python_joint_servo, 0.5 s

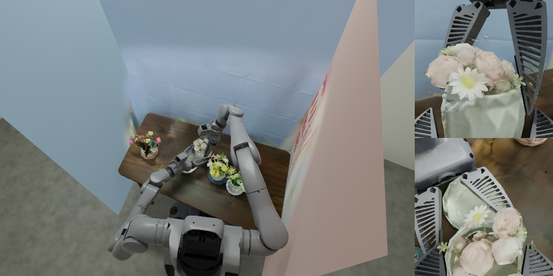R joints 40 25 165 -49 129 24 69, 555 64 116, -15 35 -92, 92 39 0, 101. L joints 88 29 4 -118 -19 19 -25, 544 71 83, 73 -63 -26, -65 -76 0, 119. Camera -145 -8 1384, 52 4 -85, 11 -99 2
right.servo_j([0.701, 0.434, 2.881, -0.856, 2.252, 0.422, 1.210])
right.gripper.move(0.101)
left.servo_j([1.539, 0.500, 0.072, -2.056, -0.337, 0.325, -0.438])
left.gripper.move(0.119)

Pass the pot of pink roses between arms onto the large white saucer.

right.gripper.move(0.096)
left.servo_j([1.535, 0.498, 0.075, -2.053, -0.335, 0.326, -0.437])
left.gripper.move(0.104)
